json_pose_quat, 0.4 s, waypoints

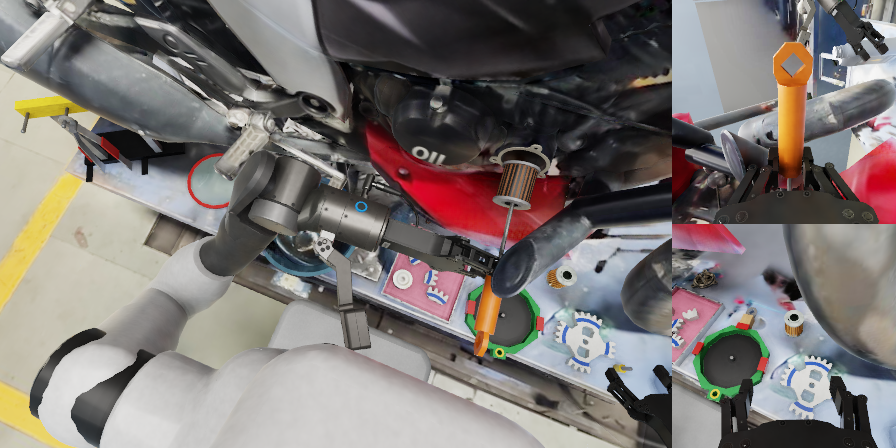R 262 -417 205, 73 36 -58, 43 -90 -2, 72. L 259 -97 440, 5 -100 -6, 7 6 -100, 20. Camera 106 39 904, 28 12 -95, 38 -92 0
{"right": {"position": [0.262, -0.417, 0.205], "rotation": [0.109, -0.868, -0.191, -0.446], "gripper": 0.072}, "left": {"position": [0.259, -0.097, 0.440], "rotation": [0.041, 0.009, 0.727, -0.686], "gripper": 0.020}}

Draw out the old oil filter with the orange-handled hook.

{"left": {"position": [0.250, -0.093, 0.422], "rotation": [0.025, 0.030, 0.741, -0.670], "gripper": 0.000}}
